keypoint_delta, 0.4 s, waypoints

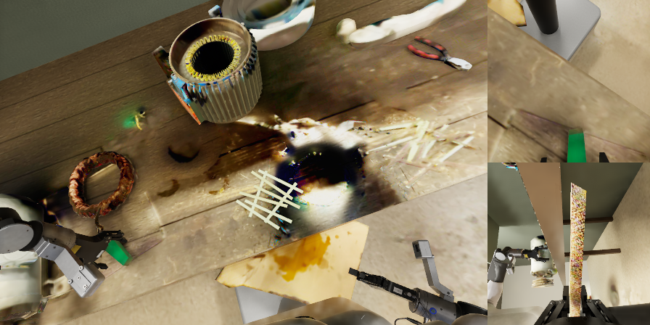R 160 766 -8, -92 6 39, 3 100 -8, 13. L -454 655 40, 14 99 -9, -59 1 -81, 70. Camera 719, -15 91 38, 99 16 0

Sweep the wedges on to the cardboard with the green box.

R499500500501513500500487502 L492536499500500498500500498
